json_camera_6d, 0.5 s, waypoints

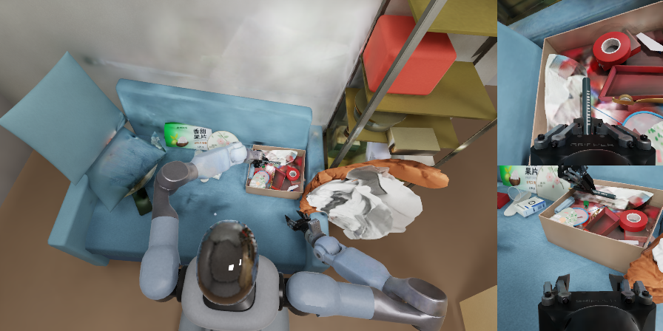R 207 234 1335, -33 -30 90, 92 -33 22, 60. L 104 -20 1498, 54 13 83, -13 99 -7, 12. Camera 1425, 2 -51 -86
{"right": {"position": [0.207, 0.234, 1.335], "rotation": [-0.232, -0.893, -0.387, 0.916, -0.334, 0.221], "gripper": 0.060}, "left": {"position": [0.104, -0.020, 1.498], "rotation": [0.832, 0.069, -0.550, -0.129, 0.989, -0.070], "gripper": 0.012}}

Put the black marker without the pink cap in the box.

{"right": {"position": [0.207, 0.234, 1.336], "rotation": [-0.238, -0.894, -0.381, 0.915, -0.337, 0.220], "gripper": 0.060}, "left": {"position": [0.105, -0.013, 1.515], "rotation": [0.838, 0.056, -0.542, -0.119, 0.990, -0.081], "gripper": 0.000}}
